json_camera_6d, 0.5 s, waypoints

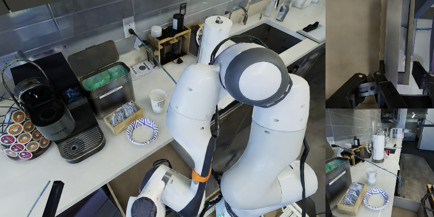R -12 418 791, 11 45 88, 58 69 -43, 45. Camera 1021, 0 -63 -77
{"arm": {"position": [-0.012, 0.418, 0.791], "rotation": [0.805, -0.562, 0.189, 0.583, 0.692, -0.426], "gripper": 0.045}}

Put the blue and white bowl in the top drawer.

{"arm": {"position": [-0.013, 0.416, 0.793], "rotation": [0.810, -0.555, 0.191, 0.577, 0.695, -0.429], "gripper": 0.044}}
